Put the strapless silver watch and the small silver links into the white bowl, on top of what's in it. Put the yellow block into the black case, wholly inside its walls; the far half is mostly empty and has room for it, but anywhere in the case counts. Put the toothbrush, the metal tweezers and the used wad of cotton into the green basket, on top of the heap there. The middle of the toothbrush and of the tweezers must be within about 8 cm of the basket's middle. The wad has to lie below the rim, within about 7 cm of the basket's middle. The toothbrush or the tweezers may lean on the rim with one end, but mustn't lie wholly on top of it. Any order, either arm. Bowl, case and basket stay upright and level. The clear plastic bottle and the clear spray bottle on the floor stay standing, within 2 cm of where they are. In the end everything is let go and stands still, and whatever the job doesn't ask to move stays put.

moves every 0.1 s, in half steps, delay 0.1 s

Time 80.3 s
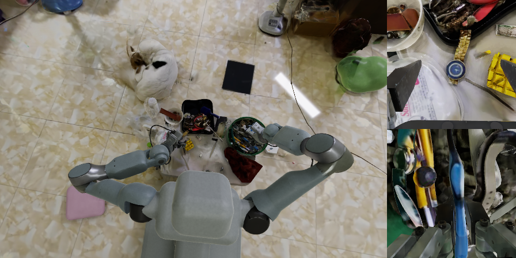C572 R591822335487599511566501575016e616669282 L484808340528580553580511441084e376743272

R501498504 L536530469474528517500e534398625
R500474502 L534538469474526515500e545408611
R502452502 L529536476479524513500
R502462502 L515522490489514507500
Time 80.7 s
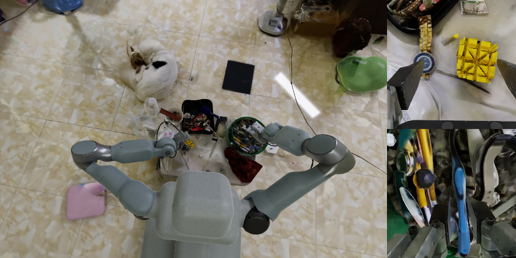C572 R591819335487598511566500575020e617668281 L492814332528591531567505426080e382727293

R502466500 L506512497494506503500
R501466496 L506510497494504501500e515468522
R500462502 L507510495496506501500e518464528
R502470502 L504506499498504502500
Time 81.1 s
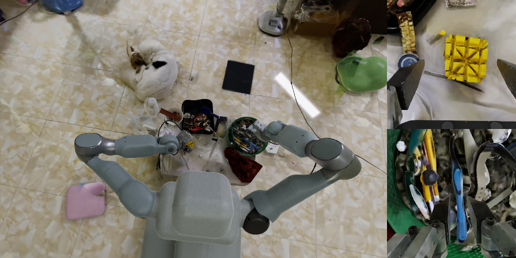C572 R591811335487598512566500575020e616663276 L494818330528593524562502422080e387721300

R502476502 L504504498498502502500
R502482500 L506502499498504502500
R500484500 L504502499e517462520
R500484498 L504502499498502500500e519452524
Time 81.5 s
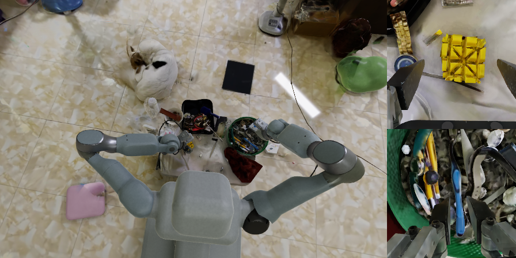C572 R591807335487598512566500575020e615660273 L495819330527594522561501421080e389718303

R502484500 L500502500
R502486500 L500504500498502500500
R502490500e486488502 Le516468514
R502496500e487490506 Le516468514
